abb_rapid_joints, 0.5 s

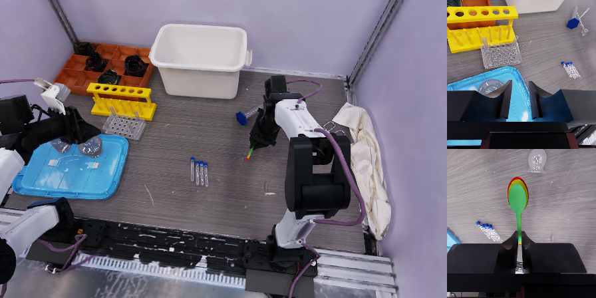R joints 9 94 66 -44 -9 26, 317 -203 94, 29 22 -93, -21 -94 -28, 5. L joints 18 48 33 -21 41 8, 263 277 167, 78 -43 -45, -34 -90 28, 32. Camera -171 -168 828, 53 7 -85, 13 -99 0
T_ROB_R: MoveAbsJ [9.2,93.8,66.4,-44.3,-9.2,26.0], vmax, fine, tool0;
T_ROB_R: g_MoveTo 5.4;
T_ROB_L: MoveAbsJ [17.9,48.3,33.0,-21.1,40.9,7.6], vmax, fine, tool0;
T_ROB_L: g_MoveTo 31.5;

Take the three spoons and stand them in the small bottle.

T_ROB_R: MoveAbsJ [17.6,82.6,60.0,-37.5,-14.4,23.4], vmax, fine, tool0;
T_ROB_R: g_MoveTo 0.0;
T_ROB_L: MoveAbsJ [-4.7,52.6,42.1,-30.4,23.4,-12.7], vmax, fine, tool0;
T_ROB_L: g_MoveTo 31.9;
